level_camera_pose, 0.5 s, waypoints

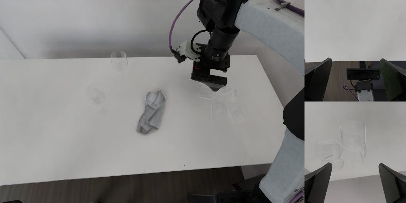R 225 445 341, 1 100 2, 20 -2 98, 87. L -371 264 198, -3 89 45, 100 0 7, 87. Camera 563, 3 88 48, 100 -4 0
R556611335501600502520498598087 L407566299497589545600500507087

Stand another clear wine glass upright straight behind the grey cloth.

R554630338506600506518493598087
